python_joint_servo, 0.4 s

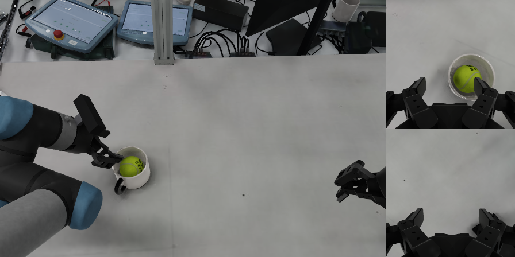R joints -204 -116 117 -90 -91 18, 326 -333 300, -3 0 -100, -66 -75 2, 85. L joints -203 -71 119 -163 -109 34, 565 152 120, 24 -46 -86, -88 -48 0, 74. Camera 188 -11 823, 51 -5 -86, -5 -100 3
right.servo_j([-3.554, -2.026, 2.045, -1.563, -1.585, 0.307])
right.gripper.move(0.085)
left.servo_j([-3.547, -1.245, 2.074, -2.840, -1.898, 0.598])
left.gripper.move(0.074)

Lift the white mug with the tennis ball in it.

left.servo_j([-3.549, -1.231, 2.074, -2.856, -1.897, 0.595])
left.gripper.move(0.019)
